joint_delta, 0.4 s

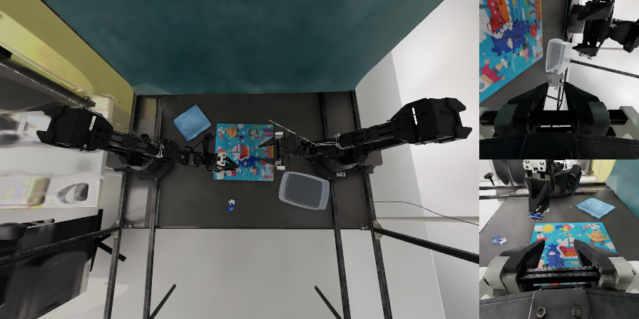R joints -1 -7 68 -1 -45 0, 6 -91 143, 0 96 -27, 100 0 1, 48. L joints -7 2 53 0 -34 -96, -52 25 132, -10 -93 -35, 7 -36 93, 26. Camera -156 -10 807, 20 2 -98, 0 -100 -2

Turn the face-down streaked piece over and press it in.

R503696422497225502501 L569606520514188549489
